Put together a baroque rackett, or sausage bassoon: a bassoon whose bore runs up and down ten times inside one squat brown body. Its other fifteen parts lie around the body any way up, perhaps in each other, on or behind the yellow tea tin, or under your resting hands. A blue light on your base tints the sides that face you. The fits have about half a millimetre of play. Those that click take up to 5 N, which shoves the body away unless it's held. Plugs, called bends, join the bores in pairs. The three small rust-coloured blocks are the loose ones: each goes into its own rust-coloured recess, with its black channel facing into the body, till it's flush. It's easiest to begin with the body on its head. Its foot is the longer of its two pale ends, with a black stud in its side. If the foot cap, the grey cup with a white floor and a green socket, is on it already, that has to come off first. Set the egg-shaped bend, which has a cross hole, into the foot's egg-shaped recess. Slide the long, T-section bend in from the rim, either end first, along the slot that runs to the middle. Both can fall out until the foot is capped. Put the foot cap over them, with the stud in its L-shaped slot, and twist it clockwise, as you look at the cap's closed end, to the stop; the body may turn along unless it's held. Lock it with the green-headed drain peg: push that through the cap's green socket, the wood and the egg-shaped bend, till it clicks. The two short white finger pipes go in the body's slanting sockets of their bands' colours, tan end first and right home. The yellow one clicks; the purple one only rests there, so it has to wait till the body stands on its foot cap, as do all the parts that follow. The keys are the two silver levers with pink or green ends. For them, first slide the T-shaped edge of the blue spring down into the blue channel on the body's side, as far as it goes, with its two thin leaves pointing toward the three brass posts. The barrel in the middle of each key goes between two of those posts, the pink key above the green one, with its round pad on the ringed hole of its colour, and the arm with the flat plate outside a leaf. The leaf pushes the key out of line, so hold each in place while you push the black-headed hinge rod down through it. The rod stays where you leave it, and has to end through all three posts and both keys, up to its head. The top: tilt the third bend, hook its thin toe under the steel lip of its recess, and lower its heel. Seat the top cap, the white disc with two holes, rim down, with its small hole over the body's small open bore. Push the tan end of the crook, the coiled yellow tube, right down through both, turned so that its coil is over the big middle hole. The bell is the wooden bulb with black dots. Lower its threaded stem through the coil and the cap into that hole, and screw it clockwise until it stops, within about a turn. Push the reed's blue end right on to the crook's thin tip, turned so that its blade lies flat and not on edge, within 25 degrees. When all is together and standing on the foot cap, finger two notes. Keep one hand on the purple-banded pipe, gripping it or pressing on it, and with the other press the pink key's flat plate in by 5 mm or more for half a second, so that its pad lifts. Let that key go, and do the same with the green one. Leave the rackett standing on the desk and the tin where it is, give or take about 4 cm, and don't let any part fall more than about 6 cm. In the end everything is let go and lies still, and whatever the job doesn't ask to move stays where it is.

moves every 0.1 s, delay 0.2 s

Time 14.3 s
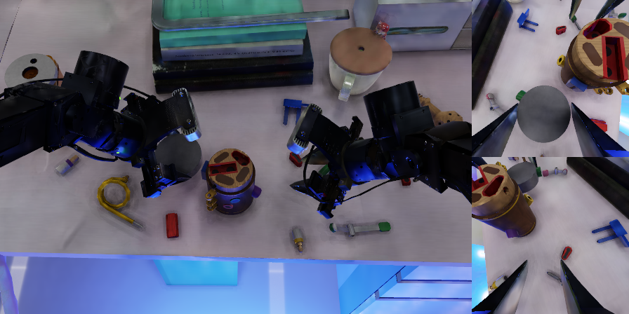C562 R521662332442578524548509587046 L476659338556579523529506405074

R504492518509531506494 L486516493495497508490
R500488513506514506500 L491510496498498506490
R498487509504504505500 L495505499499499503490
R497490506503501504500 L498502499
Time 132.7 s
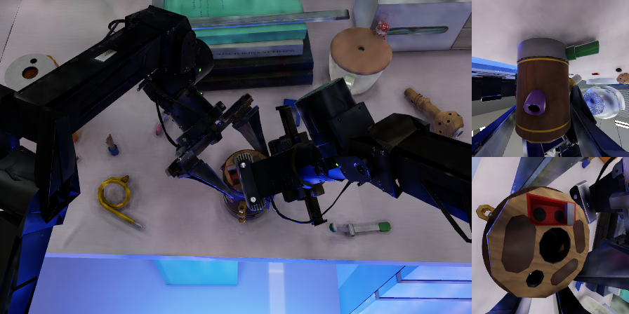C562 R510660329459586531473456586022 L504648322563551441568501573072

R512497499500502497500
R511502502500502496500
R510504503500503496500
R510505503500503496500
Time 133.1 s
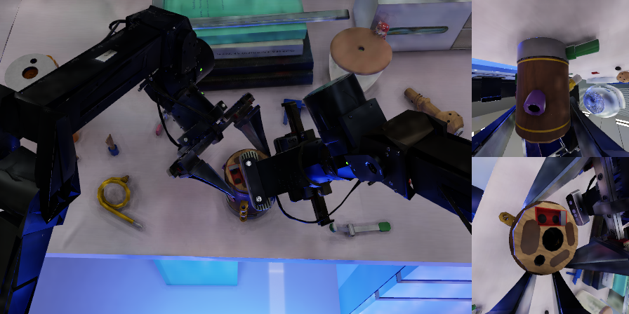C562 R511656327458585531473456585022 L505648323563551441568500573072

R510505503500503496500
R510505503500503496500
R510505503500503496500
R509504504501503496500
R507503504501502496500
R505503502501501497500
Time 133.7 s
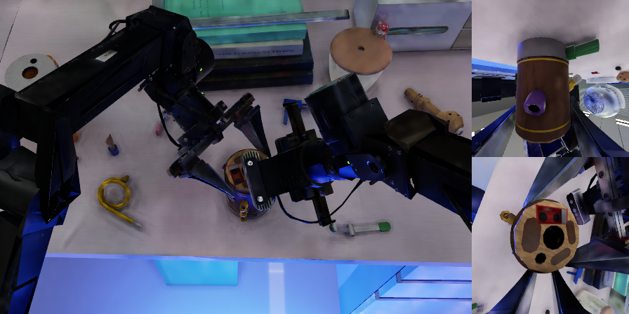C562 R512656327458586531474456586022 L505648323563551441568500573072

R503502501
R501501501
hold
hold
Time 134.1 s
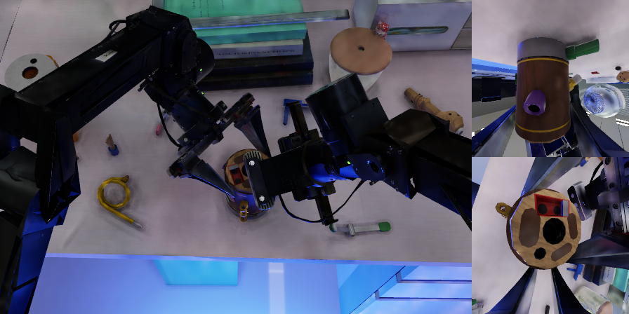C562 R513657328461586532473456586022 L505648323563551441568500573072

hold
R505480494502501499500 L499500500499500500516
R509460488505502498500 L499500500499500500516
R510442484508502497500 L499500500499500500514
